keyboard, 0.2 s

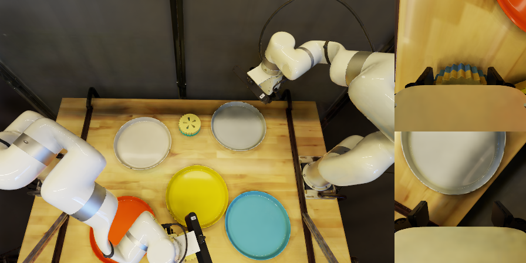R 272 886 590, -1 100 0, -57 0 82, 88. L -56 1030 8, 10 99 3, -33 0 94, 79. Camera 1057, 1 90 43, 100 -1 0

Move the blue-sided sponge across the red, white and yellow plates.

L> f6 w1 x9
